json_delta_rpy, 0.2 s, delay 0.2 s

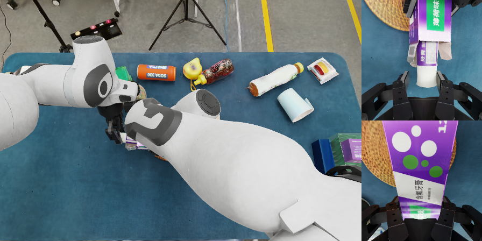R 468 57 58, 2 47 -88, -100 4 0, 54. L 487 166 73, -41 -4 -91, -91 -1 41, 44. Camera 221 -29 835, 38 -1 -93, -2 -100 0

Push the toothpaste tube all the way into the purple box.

{"left": {"position": {"x": -0.3, "y": 7.0, "z": 2.2}, "rotation": {"roll": -5.2, "pitch": -4.5, "yaw": 1.0}}}
